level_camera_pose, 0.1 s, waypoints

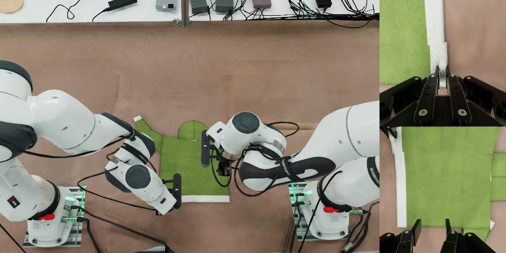R 122 997 344, -12 99 0, 2 0 100, 43. L -86 1101 229, 15 99 0, 1 0 -100, 12. Camera 1125, 1 89 45, 100 -1 0
R530749336488599500502500600043 L478775307515599500501500400012

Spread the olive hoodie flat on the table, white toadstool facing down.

R523747348491599494498505600043 L479775307515599500501499400000
